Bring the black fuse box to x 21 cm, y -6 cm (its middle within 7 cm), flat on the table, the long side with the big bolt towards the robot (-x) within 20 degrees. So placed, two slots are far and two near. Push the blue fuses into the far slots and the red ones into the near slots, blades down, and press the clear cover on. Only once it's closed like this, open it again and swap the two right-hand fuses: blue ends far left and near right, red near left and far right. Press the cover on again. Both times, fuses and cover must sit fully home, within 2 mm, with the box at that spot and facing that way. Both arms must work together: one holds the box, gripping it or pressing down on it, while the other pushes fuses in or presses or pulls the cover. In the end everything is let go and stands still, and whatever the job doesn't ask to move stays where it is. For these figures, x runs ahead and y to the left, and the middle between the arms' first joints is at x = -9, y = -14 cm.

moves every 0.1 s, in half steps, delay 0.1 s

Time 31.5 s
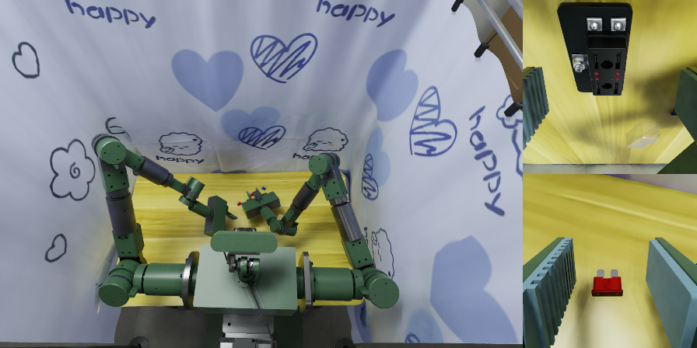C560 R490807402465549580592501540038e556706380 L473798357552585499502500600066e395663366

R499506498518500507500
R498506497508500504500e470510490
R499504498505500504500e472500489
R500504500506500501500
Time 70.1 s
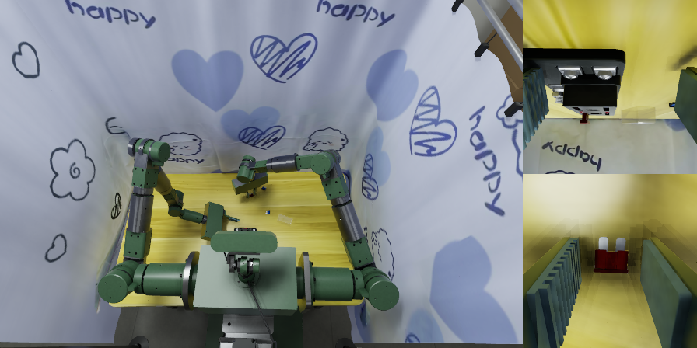C560 R488812401499600501591500542036e556693376 L475810359580560498502501600066e408686380

R500490500516500508500
R500488500524500512500
R501488502531498514500
R501488502534498515500
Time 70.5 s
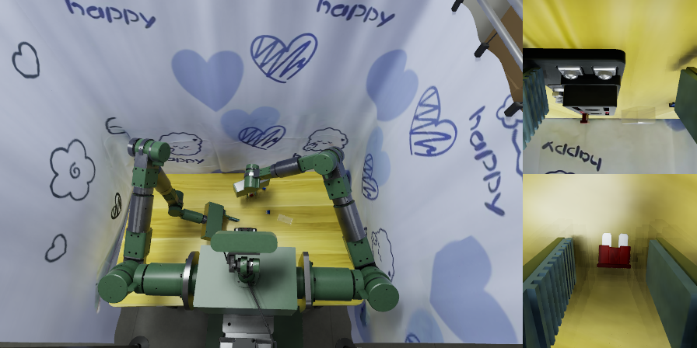C560 R488810401492599515591501541038e555686372 L475810359580560498502501600066e408686380

R503488498534498515500
R503488498534498515500e474460462
R505492496535496513500e518502511
R501494494534494515500
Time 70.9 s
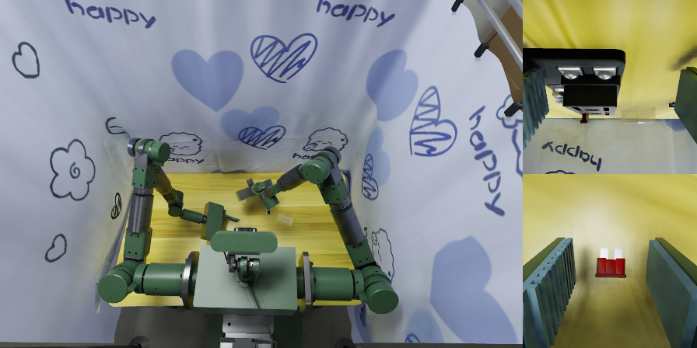C560 R489807403481588544592500540038e551676365 L475810359580560498502501600066e408686380

R498496491531494514500
R501498492532498516500e544572557
R503498490532498516500e534584555
R500500487531498517500
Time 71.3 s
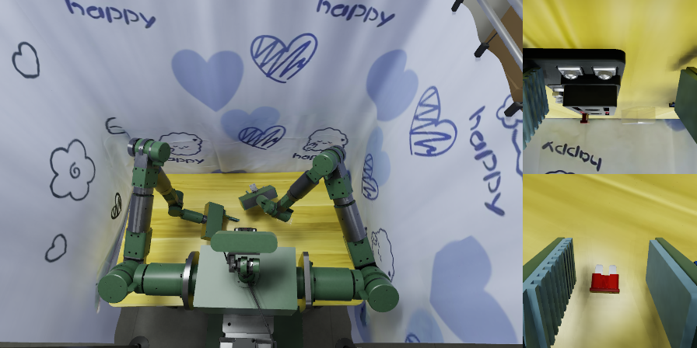C560 R489806402471571565591500541038e556688373 L475810359580560498502501600066e408686380

R500502487529498515500
R500504487529498515500
R499506488528498514500e477580515
R500508490527498512500e474576509
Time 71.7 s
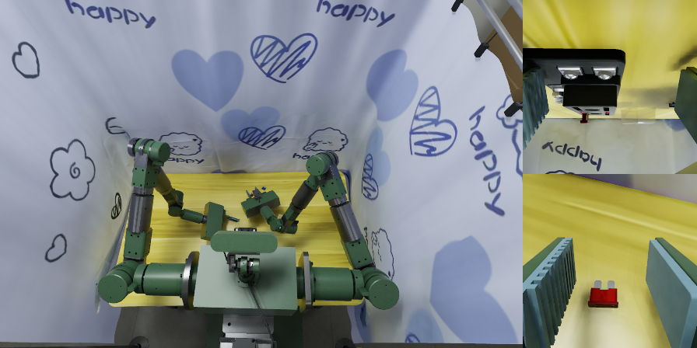C560 R489805403464549580591500541038e554702378 L475810359580560498502501600066e408686380

R500508490516498508500
R500510490505498504500
R501508494502498503500
R500508493504498502500
